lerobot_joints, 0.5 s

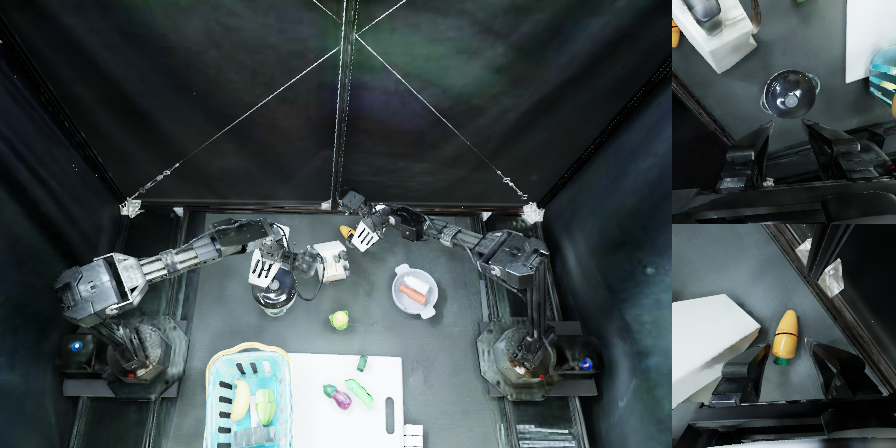R joints -44 27 7 17 30 -19, 339 -60 22, 19 42 -89, 81 -57 -10, 53. L joints 30 3 11 0 75 46, 186 160 148, 0 0 -100, -96 30 0, 40. Camera -217 43 1210, 45 -4 -89, 0 -100 4
{"right_j1.pos": -43.8, "right_j2.pos": 27.1, "right_j3.pos": 7.1, "right_j4.pos": 17.2, "right_j5.pos": 30.0, "right_j6.pos": -19.3, "right_grip.pos": 90, "left_j1.pos": 29.7, "left_j2.pos": 2.7, "left_j3.pos": 11.0, "left_j4.pos": 0.2, "left_j5.pos": 75.0, "left_j6.pos": 46.1, "left_grip.pos": 69}

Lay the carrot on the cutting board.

{"right_j1.pos": -43.2, "right_j2.pos": 27.6, "right_j3.pos": 7.3, "right_j4.pos": 17.6, "right_j5.pos": 29.5, "right_j6.pos": -19.8, "right_grip.pos": 91, "left_j1.pos": 29.7, "left_j2.pos": 2.7, "left_j3.pos": 11.0, "left_j4.pos": 0.2, "left_j5.pos": 75.0, "left_j6.pos": 46.1, "left_grip.pos": 71}
